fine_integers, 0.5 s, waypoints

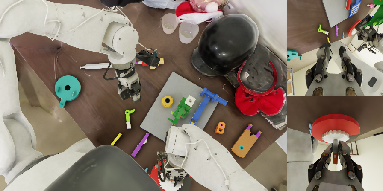R 214 -123 84, -38 -24 -89, 55 -84 -1, 15. L 314 151 171, -30 -51 -81, 5 -85 52, 26. Camera 203 -3 1264, 13 12 -98, 69 -72 0
21422,-12324,8442,28135,8389,-6795,1498,31362,15062,17132,25638,-466,-4099,2617

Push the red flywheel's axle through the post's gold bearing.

27371,-13716,16762,26873,14364,-304,0,41463,2296,28797,27549,-2029,-977,2752
